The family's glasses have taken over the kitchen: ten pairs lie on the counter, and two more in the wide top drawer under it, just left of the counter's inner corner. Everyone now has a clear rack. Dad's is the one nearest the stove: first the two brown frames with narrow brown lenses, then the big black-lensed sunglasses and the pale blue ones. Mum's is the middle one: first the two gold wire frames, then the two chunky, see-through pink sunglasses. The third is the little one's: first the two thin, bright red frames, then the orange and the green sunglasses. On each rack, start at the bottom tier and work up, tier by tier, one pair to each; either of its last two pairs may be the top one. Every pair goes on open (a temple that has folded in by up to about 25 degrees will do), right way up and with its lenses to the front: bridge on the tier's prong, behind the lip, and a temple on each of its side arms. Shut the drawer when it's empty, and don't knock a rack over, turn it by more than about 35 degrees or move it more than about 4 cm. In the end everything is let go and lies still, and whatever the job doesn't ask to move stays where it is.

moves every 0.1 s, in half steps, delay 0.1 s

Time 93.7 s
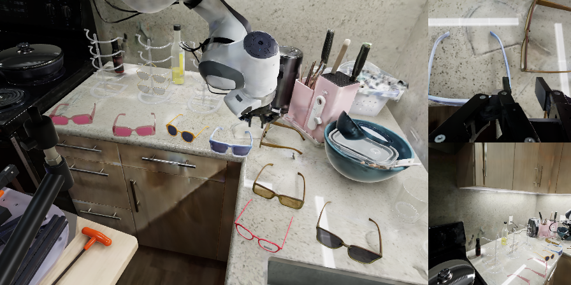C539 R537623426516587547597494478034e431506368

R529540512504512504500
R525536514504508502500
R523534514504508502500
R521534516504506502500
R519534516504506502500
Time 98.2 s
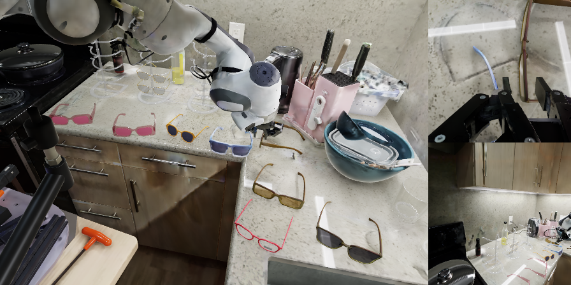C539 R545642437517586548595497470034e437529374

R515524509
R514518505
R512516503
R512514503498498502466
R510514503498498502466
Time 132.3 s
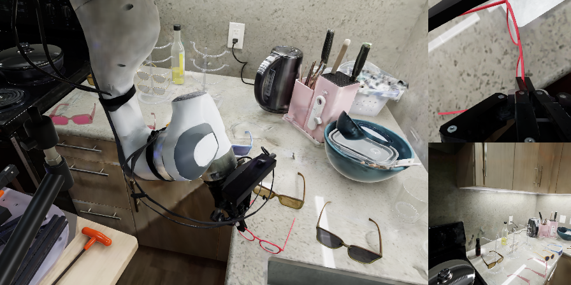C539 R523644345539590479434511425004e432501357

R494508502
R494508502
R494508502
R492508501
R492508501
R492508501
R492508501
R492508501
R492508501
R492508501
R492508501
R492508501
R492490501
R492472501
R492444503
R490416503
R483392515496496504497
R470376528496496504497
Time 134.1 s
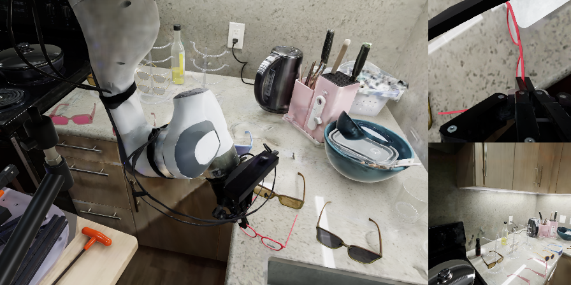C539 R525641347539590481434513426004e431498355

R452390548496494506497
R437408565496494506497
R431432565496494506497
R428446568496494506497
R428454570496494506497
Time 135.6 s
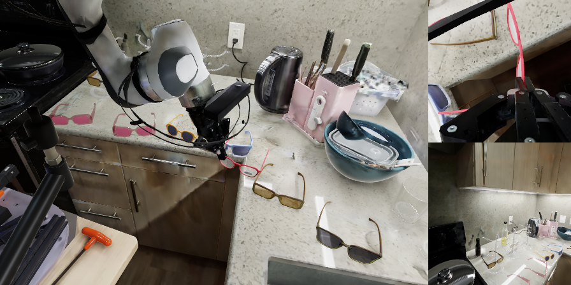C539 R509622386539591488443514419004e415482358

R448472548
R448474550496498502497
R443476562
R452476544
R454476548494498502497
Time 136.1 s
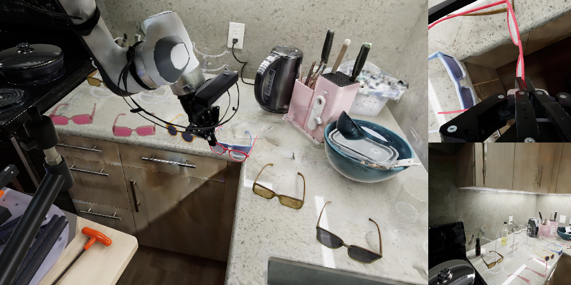C539 R503622399539592491446514417004e412482362

R457476555496498500497
R455478565496496500497
R462478547
R462482551494498500497
R463486555494498500497
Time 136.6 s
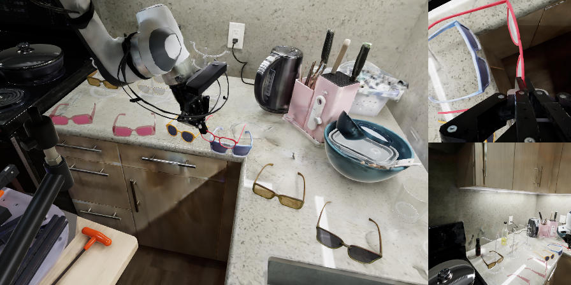C539 R496621412538592493449515415004e409482365

R460488567494498500497
R468490550494498500497
R468498554494498498497
R469504558494498498497
R466508567494498498497
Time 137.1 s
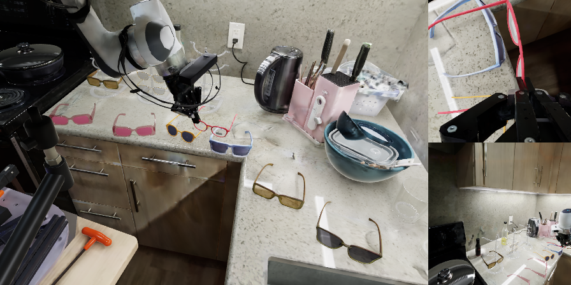C539 R490621425538592495452516414004e407483369

R474506552494498498497
R473508556494498498497
R473510558494498498497
R468512568494496498497
R476508552494498498497
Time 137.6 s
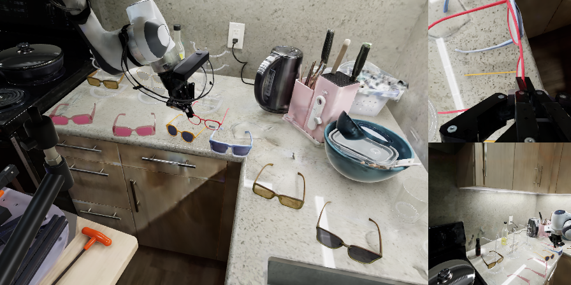C539 R484624437538592497455517412004e407486374

R475510556494498498497
R475510560494498498497
R472512570494496498497
R478508552494498498497
R479510557494498498497
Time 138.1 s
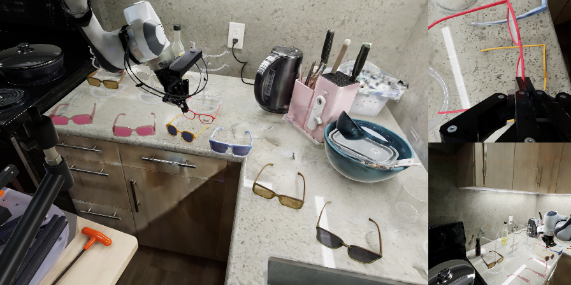C539 R479628451538592500458517411004e407491380

R483510563494498496497
R485508567494498496497
R492508580494500496497
R499506582494500496497
R506502571494500496497
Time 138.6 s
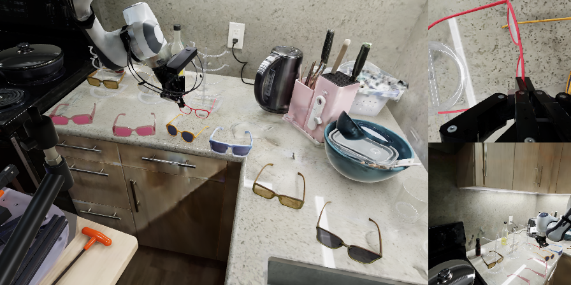C539 R475631464538592501460518410004e407496386

R513500563496500496497
R514496551
R515494543496500496497
R513492535496498496497
R510490527494498496497
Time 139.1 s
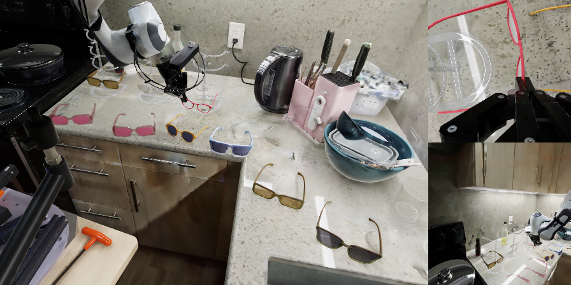C539 R476633475539592503459521411004e408503390

R506490521494498496497
R505488518494498498497
R503488516494498498497
R503486516494498498497
R503486516494498498497
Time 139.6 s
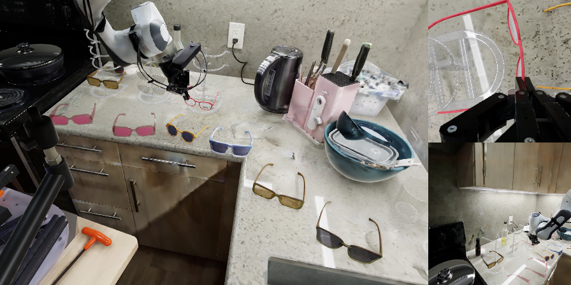C539 R478633480539592505458523412004e409507392

R501488510492498497497
R500488504492496497497
R498488500492496497497
R498488498492496497497
R498486496492498497497
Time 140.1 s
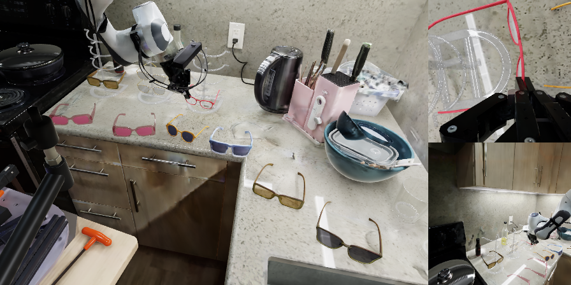C539 R479633482539592506458523412004e409508393

R498486496492498497497
R496488496492498497497
R496490496494498498497
R498492496
R500492494
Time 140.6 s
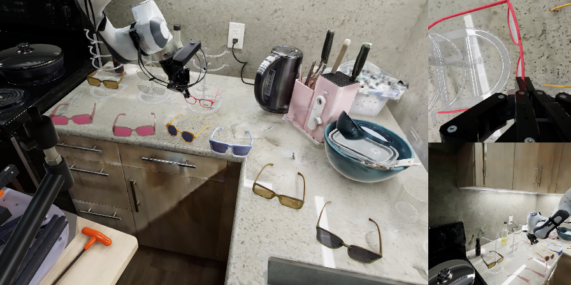C539 R478632483540592504460521411004e409508393

R505492492
R503494492
R500494494
R496496496
R494498498
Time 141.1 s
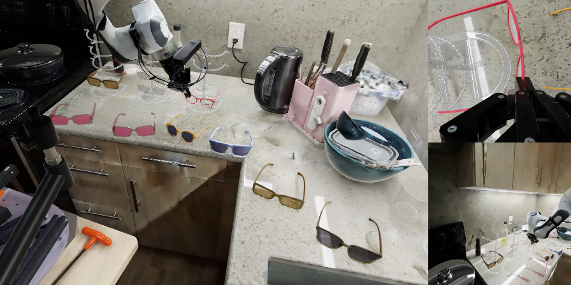C539 R479631482541591503460521411004e408508393

R494500496
R494502496
R496502496
hold
hold
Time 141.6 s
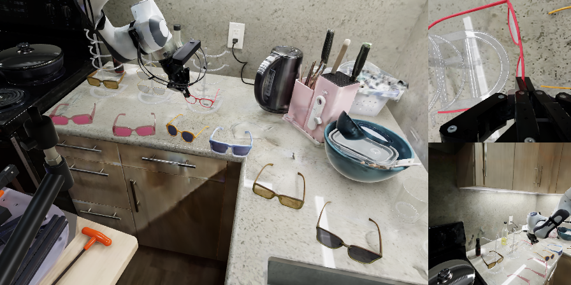C539 R478631482541591503460520411004e408507393

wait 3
R503500512498498500497
R504500520496496500497
R507500533492494499497
R512502545490492499497
R514506553494490502497
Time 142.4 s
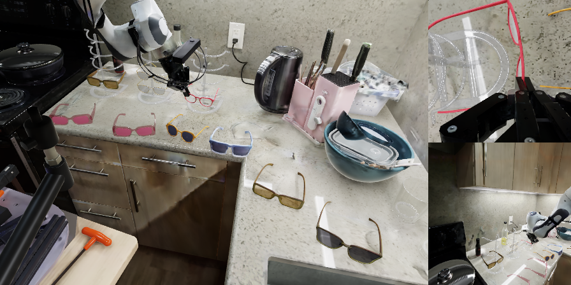C539 R478630482541591501461518410004e408507394

R515514557500490502497
R520520556506492502497
R522522552508494501497
R520524548512496501497
R518524546514496499497
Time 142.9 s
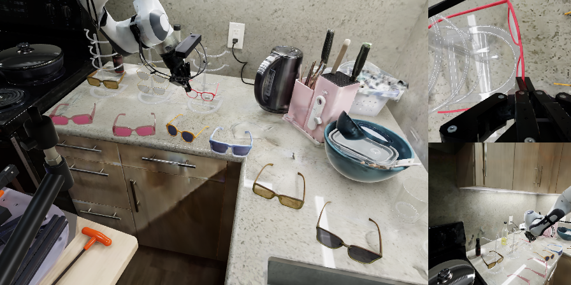C539 R479629489541591502465518408004e408511395

R517524543518496499497
R517524539520498500497
R519524536522500498497
R519524534522500496497
R518524530522500496497
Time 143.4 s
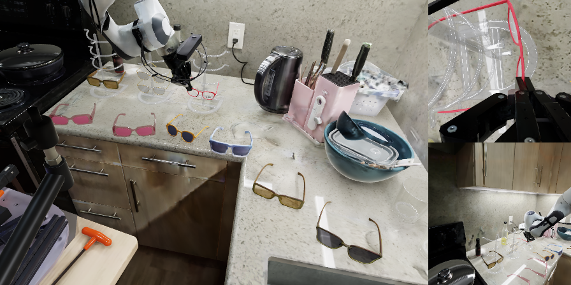C539 R480630493541591510466525409004e409513396

R514524527520500496497
R512524523521500494497
R510522523521500494497
R508522521521500494497
R506522521521500494497
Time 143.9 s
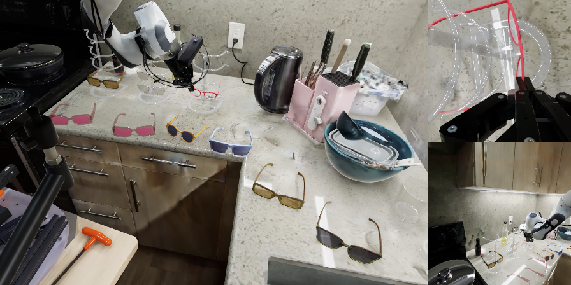C539 R482632496543588519466535413004e409514396

R504522520518500495497
R503520518516498495497
R501518516512498497497
R501516514508498497497
R501516512506498496497
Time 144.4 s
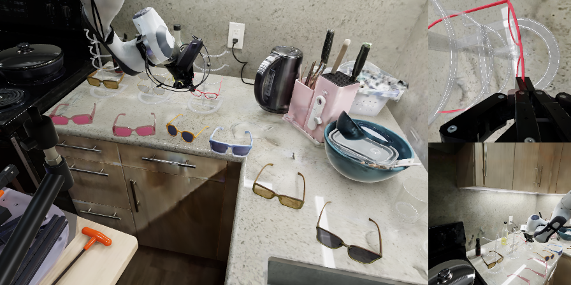C539 R482633497544586525466542416004e409515397

R501514512506498496497
R501516512504498498497
R501516510
R503512510
R505504510
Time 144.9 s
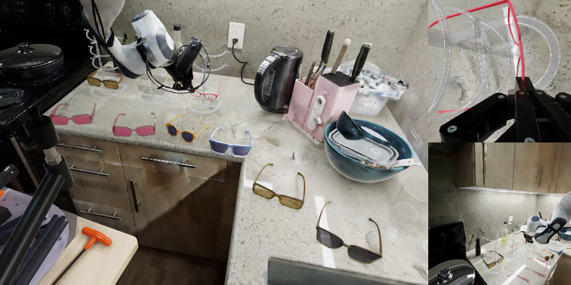C539 R482635498545585526466543416004e409516398

R507500509
R505498506
R504498502
hold
hold
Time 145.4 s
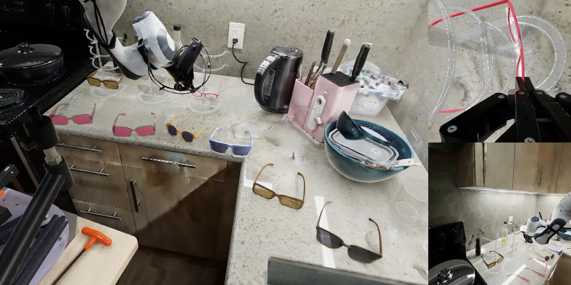C539 R483635499545585527467544417004e409518398

hold
hold
hold
hold
hold
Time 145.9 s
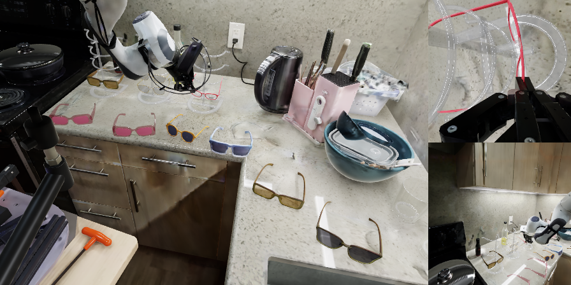C539 R483635499545585528467545417004e409518398

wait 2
R498506498502498498497
R498512500
R498516500504500496497
R500514502506500496497
R502512502508502495497
R500512504510502495497
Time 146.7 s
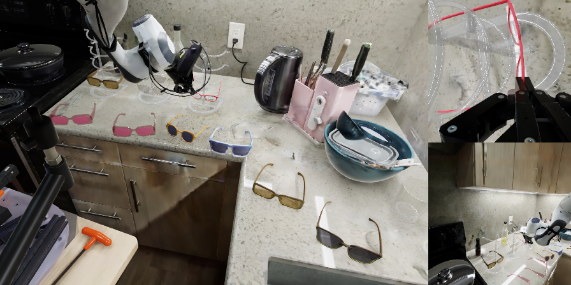C539 R482637499545585529468545417004e409519398

R500506504508502495497
R498502504506500496497
hold
hold
hold
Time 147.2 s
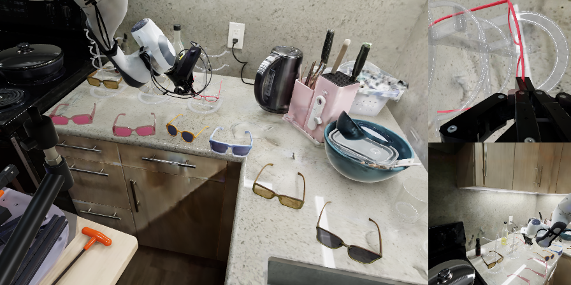C539 R482638499547583531468548418004e408521399

R498502500502502498514
R498502500502502498513
R498502498500502498512
R498498498
R500496498
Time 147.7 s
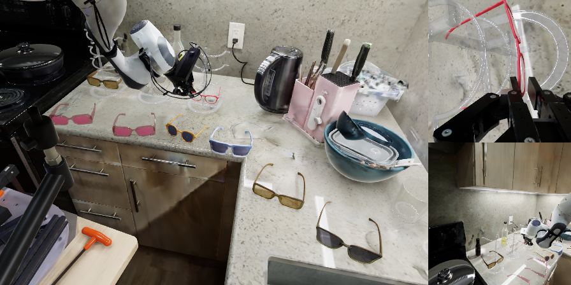C539 R482639499547582532468549419017e407521400

R502496498
R502496498
R500496498
R500496500
R500496500
R500496500
R492484495
R487474493
R476462478
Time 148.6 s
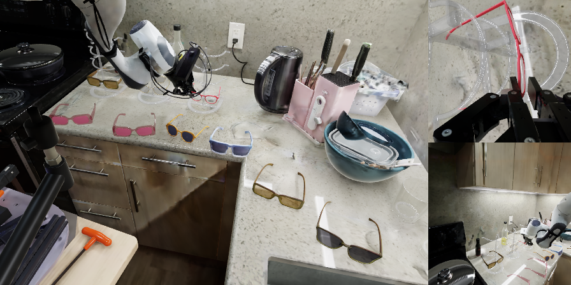C539 R482638499548582532468550419017e406520400

R467454461
R465456433496500500513
R465460411494502502513
R471470415494502502510
R486478407492504501500
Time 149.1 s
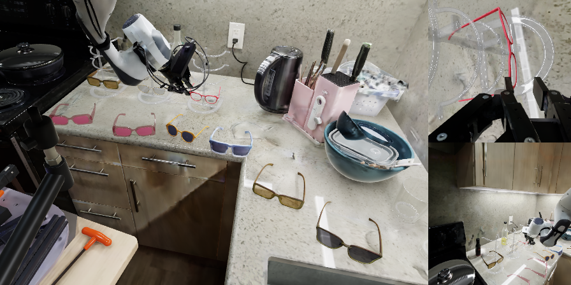C539 R479632493548582532469550419030e403512399

R498482404490504499500
R506486404488506499500
R516488403486506499500
R522488403484506499500
R528488404482506497500
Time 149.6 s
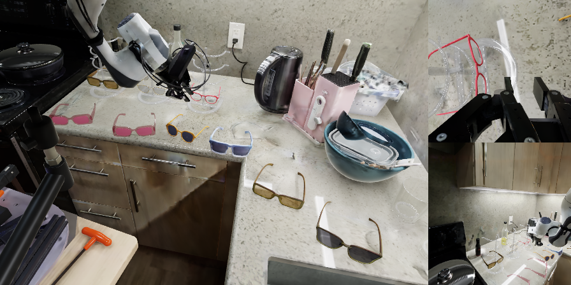C539 R481630477550583525466545417030e400504396

R522490426486504497500
R528490424484504497500
R533490420482504497500
R540492409478506496500
R532490424480504496500
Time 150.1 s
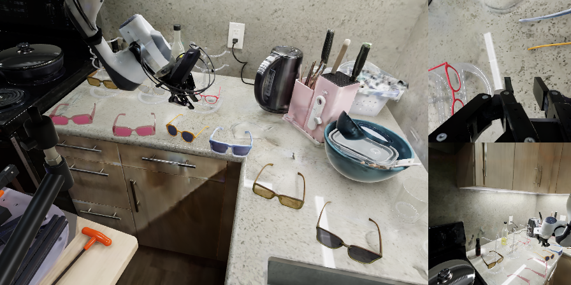C539 R486630463552584517464540416030e400500393

R534488423480504496500
R535488421480504494500
R541488411478504494500
R532490426480502494500
R534490425480504496500
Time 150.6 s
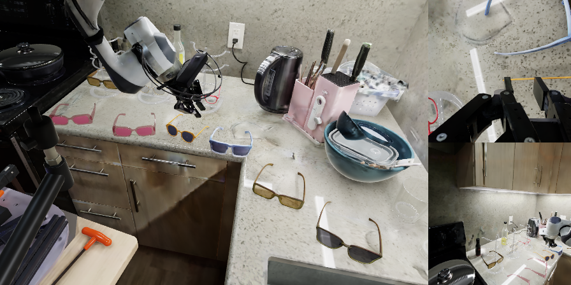C539 R493630449554584508461533414030e402498390

R537488421480504496500
R541488413478504494500
R534488429482502497500
R534488425480504496500
R537488421480504496500
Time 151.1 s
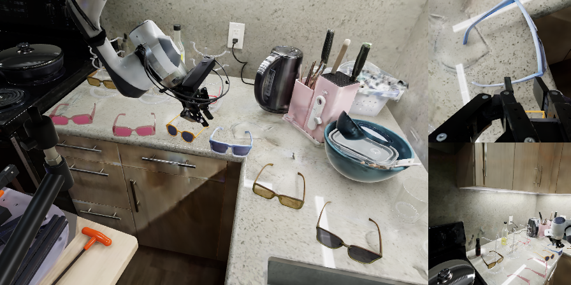C539 R500629435556583499458527413030e404496388

R541488413478504494500
R532488428482502495500
R534488427480502496500
R536488425480504496500
R543488415478506494500
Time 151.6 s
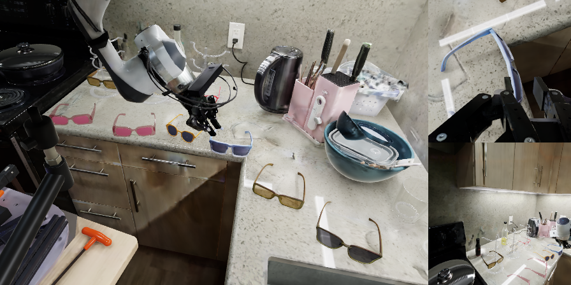C539 R507629421558581489456520413030e405496387

R536488431482504497500
R536490429482502497500
R538492425480502496500
R545492413478504494500
R538494431480504494500
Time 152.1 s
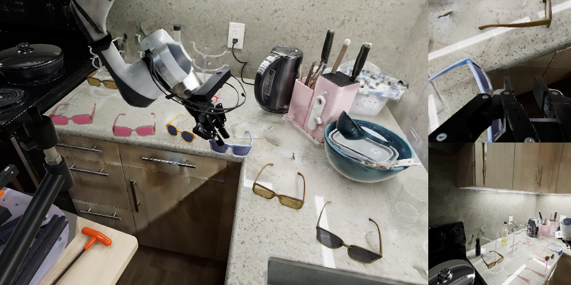C539 R513628408559578481453515413030e407496386

R542500431480504494500
R546504427480504494500
R550506424478504494500
R543506441482502497500
R546512452484500497500
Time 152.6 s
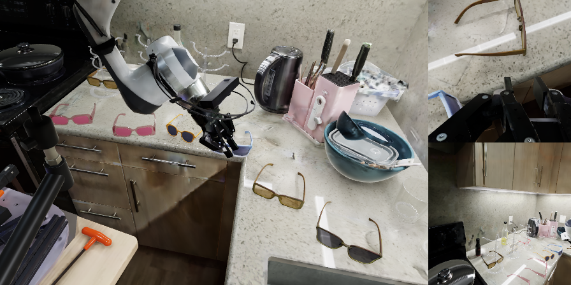C539 R518627394560575472450509414030e409497385

R547514464486498497500
R549516468486498495500
R546516472488498495500
R542516479490498495500
R539516487492498497500
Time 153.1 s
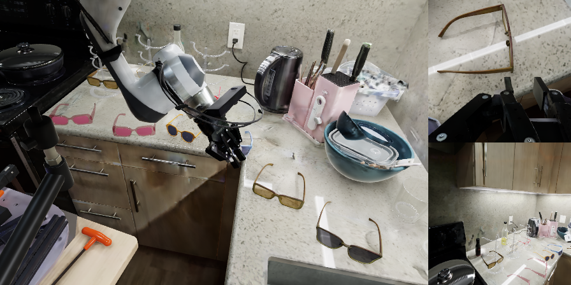C539 R523629386561573468449505414030e411499385

R537518493494498498500
R537518495494498498500
R534520497
R532520499
R530520500
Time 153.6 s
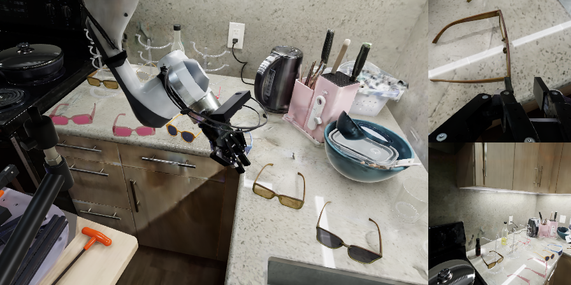C539 R526631384561571466448504415030e413502386

R526516504
R522514506
R519512508
R517510509
R517510509
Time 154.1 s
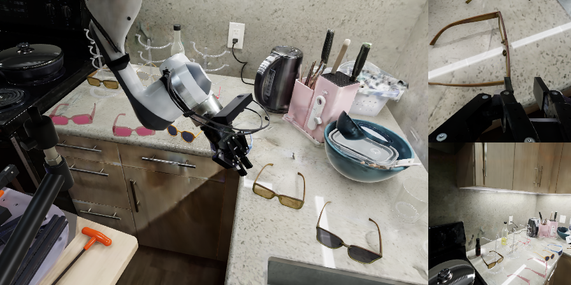C539 R527632383561571465448503415030e414504386

R517510507
R515510507
R510508505
R506506504
hold
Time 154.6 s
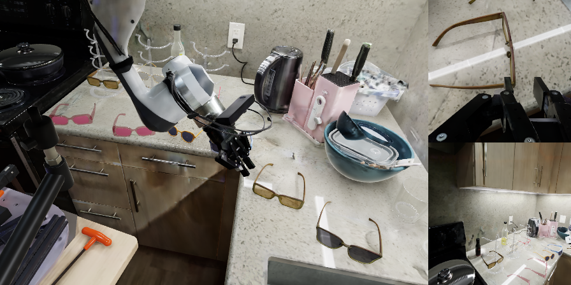C539 R530633384562571466449503414030e416505386

hold
R498496500
R498496498
R496496498
R496496498
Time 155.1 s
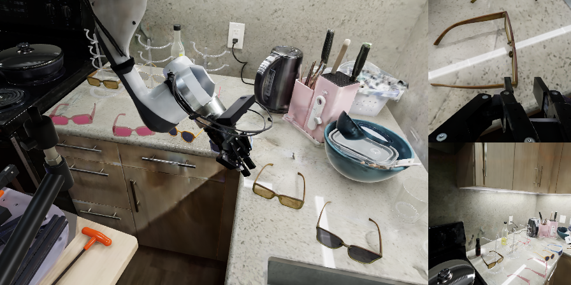C539 R530633384562571466449503414030e416506386

R496496498
R496496498
R496496498
R496496498
R496496498
R496496498
R496496498
R496496498
R496498498
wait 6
R519518491
R534532483
R538538481
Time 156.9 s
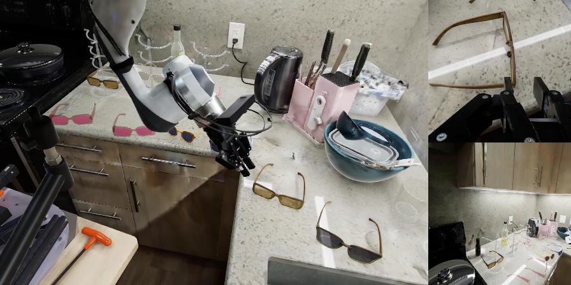C539 R530633383562571466449503414030e416506386

R545548484
R545554492
R544554498
R540550501
R536544505
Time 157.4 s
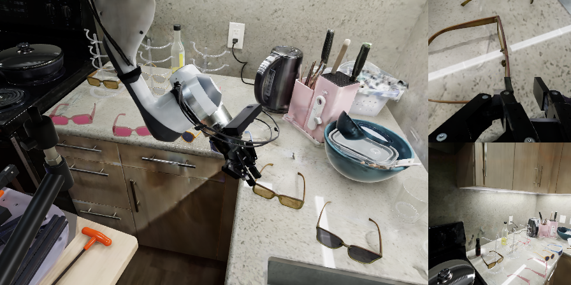C539 R534637378561571464448502414030e420510385

R532538507
R529536508
R527536508
R528538506
R528540504
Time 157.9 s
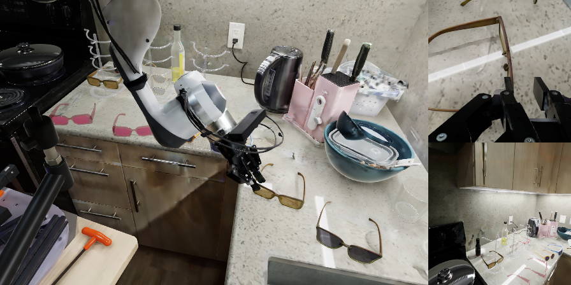C539 R537640377562570464449501414030e423513385

R524536506
R519532508
R517528511
R515524511
R511522509502498500470
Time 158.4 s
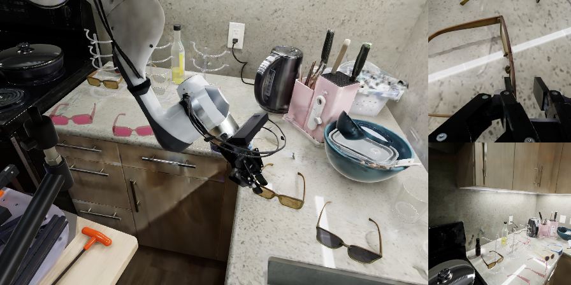C539 R539642377562570465449502414030e424516384

R508516505502498500470
R506508502502498500474
R502502500500498500484
R500496500500500500494
R498496498500500500495
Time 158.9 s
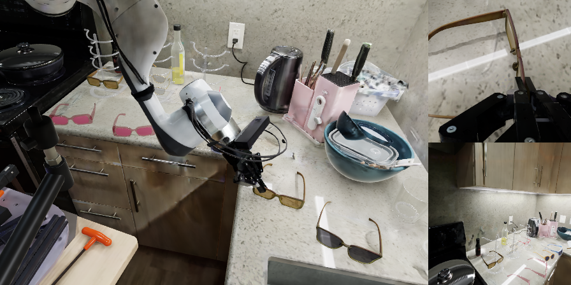C539 R541645378562571466450503414005e426519384

R498496498500500500495
R498496498
R498496498
R498496498
R498496498
R498496498
R498496498
R498496498
R498496498
R496496500
R496498500
R496498500
R496498500
R496498500
R496496500
R498496502
R498496502
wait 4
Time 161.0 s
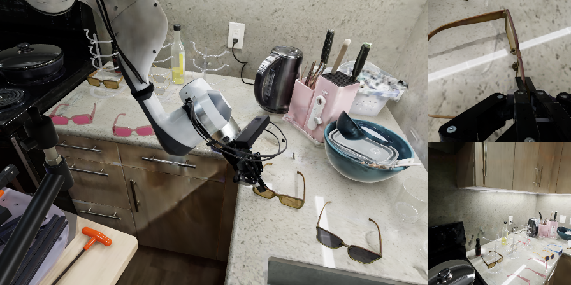C539 R540645378562571467450503414005e425518384

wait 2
R500482498
R500464498
R498436500
R496412500
R477402506
R461400513
